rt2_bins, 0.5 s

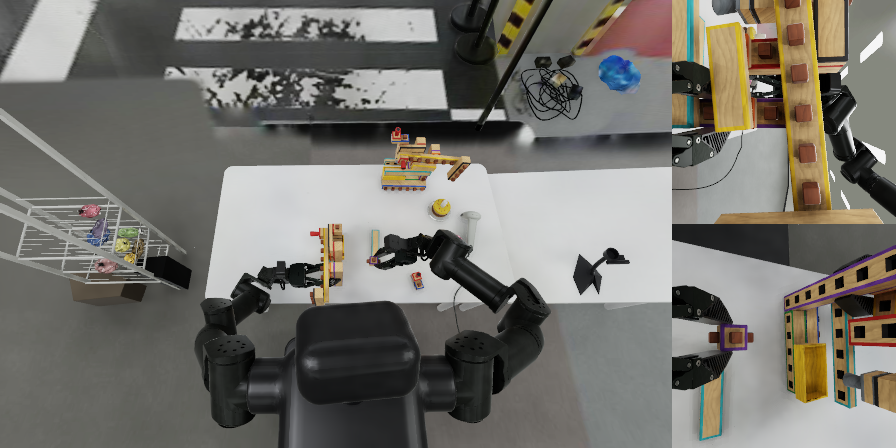R 388 -138 84, 2 58 -81, 100 -4 -1, 31. L 324 19 141, 0 -100 0, -100 0 -1, 31. Camera 47 22 1337, 37 0 -93, -2 -100 -1

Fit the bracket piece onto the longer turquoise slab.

0 128 178 147 127 128 134 255 128 128 128 128 128 128 255
